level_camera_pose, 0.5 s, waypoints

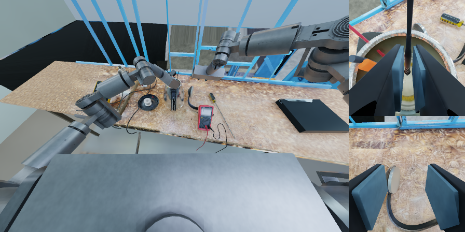R 183 414 548, 5 76 65, 99 5 -13, 39. L 2 420 516, 48 72 50, 68 5 -73, 8. Base. Head 0 58. Camera 625, 0 85 53, 100 0 0
R546603387505576565599505487039 L501605379548572550568505427008 B500500500 E500500

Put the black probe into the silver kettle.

R546603387505576565599505487040 L503607380548572550568505426000
